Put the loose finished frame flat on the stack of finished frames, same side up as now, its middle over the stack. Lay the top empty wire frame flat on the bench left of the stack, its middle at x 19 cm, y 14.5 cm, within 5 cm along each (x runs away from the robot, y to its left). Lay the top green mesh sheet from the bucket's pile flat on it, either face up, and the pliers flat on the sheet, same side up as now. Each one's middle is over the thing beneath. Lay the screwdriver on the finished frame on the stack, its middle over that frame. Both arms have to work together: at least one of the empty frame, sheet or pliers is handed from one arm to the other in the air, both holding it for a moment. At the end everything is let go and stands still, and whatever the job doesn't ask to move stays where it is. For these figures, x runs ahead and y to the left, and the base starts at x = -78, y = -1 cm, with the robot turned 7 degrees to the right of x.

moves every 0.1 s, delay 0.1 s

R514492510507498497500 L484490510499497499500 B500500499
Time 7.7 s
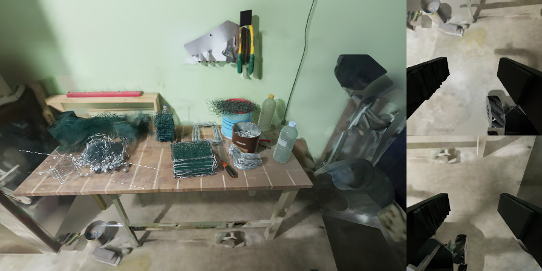C537 R603721298502595532600498499072e606626204 L391726285501594534600501494072e384622196 E500537

R527481524515495495500 L466480519498494499500
R531472526518493495500 L463469528499494497500
R532467526519492495500 L467462532500495495500e461497521
R526460524519490496500 L475456535501497493500
R520455520519489497500 L485453534502499491500
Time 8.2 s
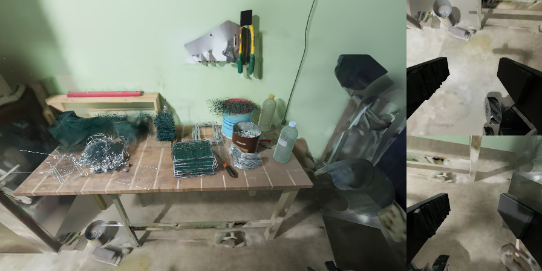C537 R619705311504579562599487510072e623619198 L376710298507595532600492504072e370621204 E500537

R512451514519488499500 L495450534503501490500
R505449508517486501500 L503448532504503490500
R498449499514484505500 L510447529505506490500
R492449492511484507500 L515448525505508490500
R490452483506484509500 L519447522505509490500
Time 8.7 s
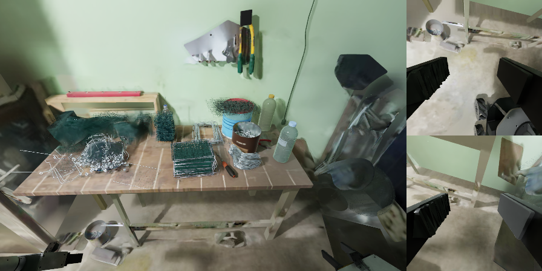C537 R621677314481555581594486531072e659593202 L379682315528589537596472495072e356617215 E500537

R489454477502484511500 L522447519505509491500
R494456473496485512500 L525448515505511492500
R499458472490486513500 L528448512505512492500
R507462480486490509500 L531449508504513492500
R513466487483494506500 L533450505504514493500
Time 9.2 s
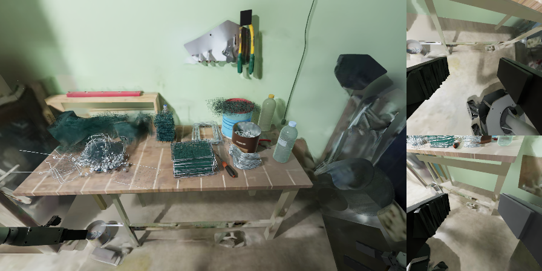C537 R620653302450554568585513552072e676549236 L394655322550579535586457473072e348613227 E500537

R517466500482497502500 L535451501503514494500
R519470509481499497500 L537453498503515495500
R516468523484500494500 L540456494501516497500
R511461535490501493500 L542459492498516499500
R503461539495502493500 L545463491495514502500
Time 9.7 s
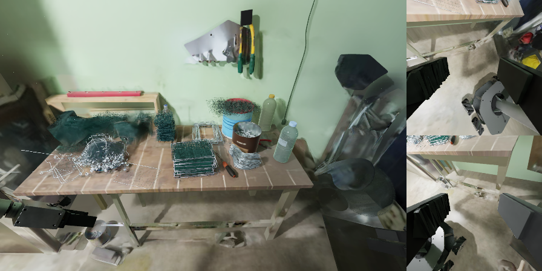C537 R628633310452572549586527544072e648513283 L415630320565573520571450450072e347608249 E500537

R497462540498502493500 L548467490492513504500
R492461539500503494500 L552475494488508511500
R487461539502502494500 L555482498485501517500
R482461537503501495500 L552491506488492522500
R479462535504501496500 L548498512490483527500
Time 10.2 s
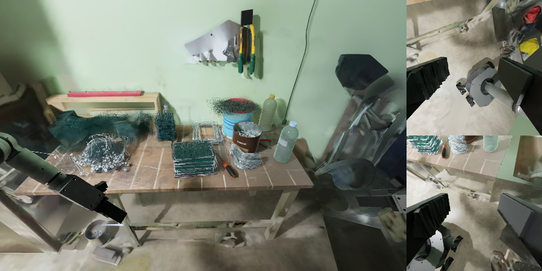C537 R624614331463578550590517540072e619494285 L443620317545589496581457461072e365597284 E500537

R476462532505501497500 L538504519497477527500
R473462530505501497500 L530507525503473525500
R472465526505500498500 L519508526507473521500
R472468522506500499500 L512507528511475518500
R484481512503500500500 L505504515506487510500
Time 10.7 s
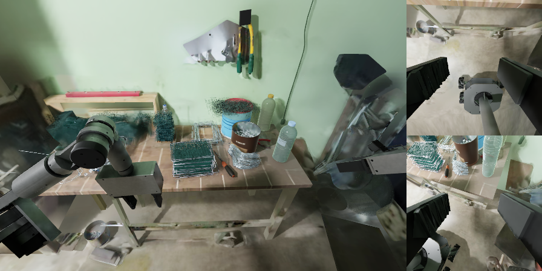C537 R611596347469576558592508538072e601484279 L457624331501599513599498511072e396587302 E500537

R495494502
L498500499
L498500499
L498500499
hold
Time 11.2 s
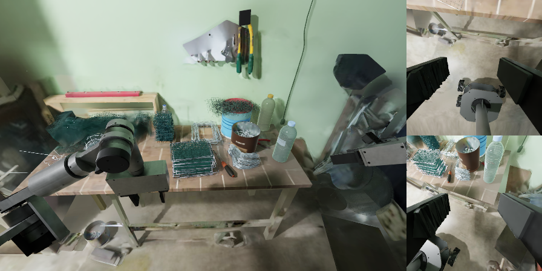C537 R609594348468575558592508539072e598482277 L458624331498599514599500512072e401585304 E500537

B504502500
B509505500
B513508500
B515509499
B516510499
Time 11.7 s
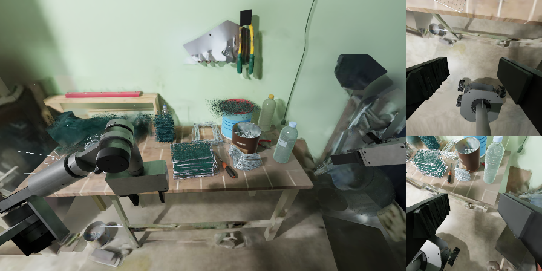C537 R609596350468575558591508540072e599484279 L458626332498599514599500513072e401587303 E500537

B516510499
B516510499
B516510500
B516510500
B516510499
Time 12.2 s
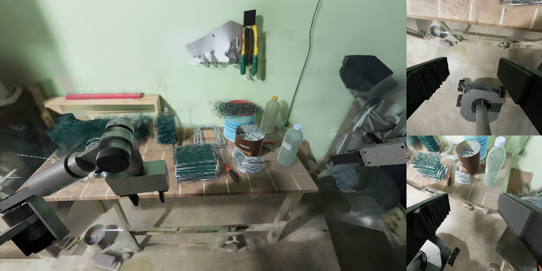C537 R604594352467575558591508540072e594482281 L453624334498599514599500514072e397585305 E500537

B516510499
B516510499
B516510499
B516510500
B516510500
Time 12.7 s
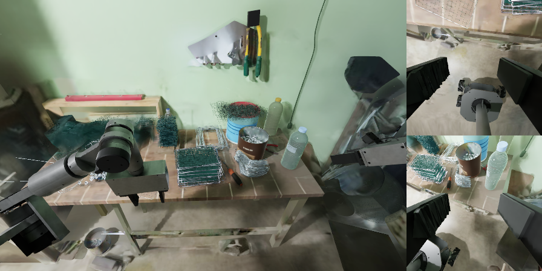C537 R610594353468575558591508540072e600483282 L459625335498599514599500513072e403586307 E500537

B516510499
B516510499
B516510499
B516510499
B516510499
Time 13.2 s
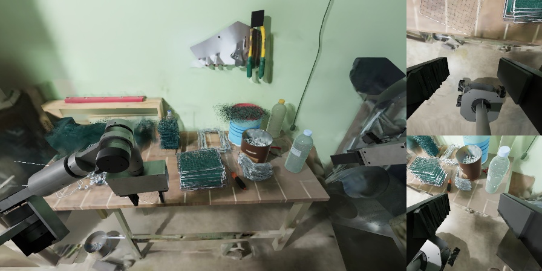C537 R607595349468575558592508539072e596484278 L456625332498599514599500512072e399587304 E500537

B516510499
B516510499
B516510499
B516510499
B516510499
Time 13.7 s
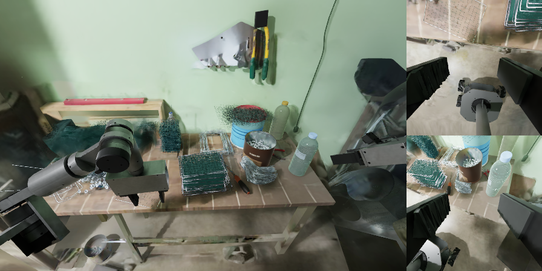C537 R607596350468575558591508540072e597484279 L456626332498599514599500513072e399587304 E500537

B516510500
B516510500
B516510499
B516510499
B516510499
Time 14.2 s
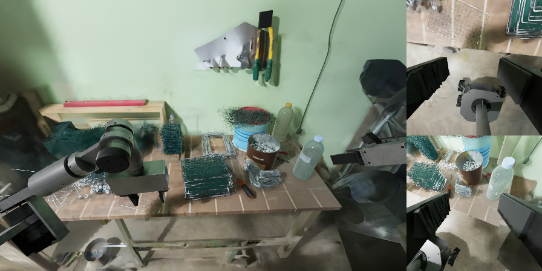C537 R609595350468575558591508540072e598484279 L457626332498599514599500513072e401587304 E500537

B516510499
B516510499
B516510499
B516510499
B516510499
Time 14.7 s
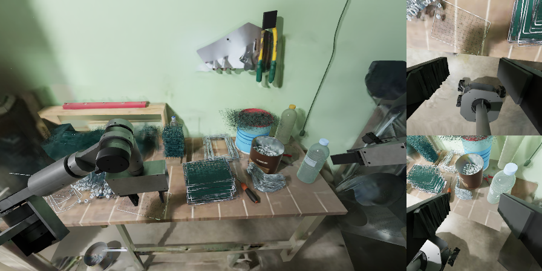C537 R605595349468575558591508540072e594483279 L453625332498599514599500513072e397586304 E500537

B516510499
B516510500
B516510500
B516510499
B516510499
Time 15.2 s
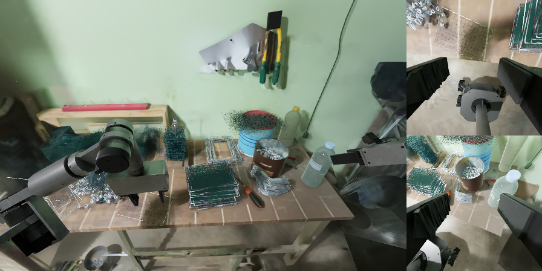C537 R608593353468575558591508540072e598481282 L456623335498599514599500513072e400584307 E500537

B516510499
B516510499
B517510499
B517510499
B516510500
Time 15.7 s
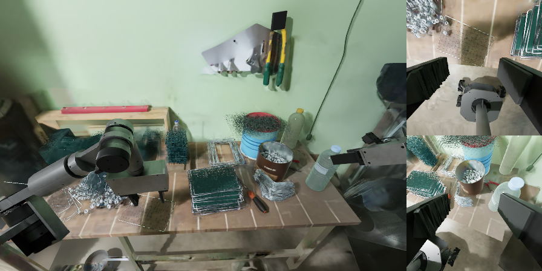C538 R605599352467575558591508540072e596487281 L454629334498599514599500514072e398590305 E500537

B516510499
B516510499
B516510499
B516510499
B516510499
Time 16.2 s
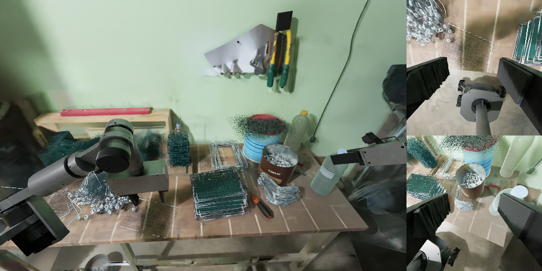C537 R606595351468575558591508540072e596483281 L455625333498599514599500513072e399586305 E500537

B516510499
B516510499
B516510499
B516510499
B516510499
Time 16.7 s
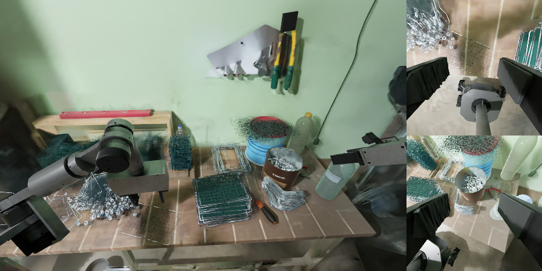C537 R608595352468575558591508540072e598484281 L457625334498599514599500513072e401587306 E500537

B516510500
B516510500
B516510499
B516510499
B516510499
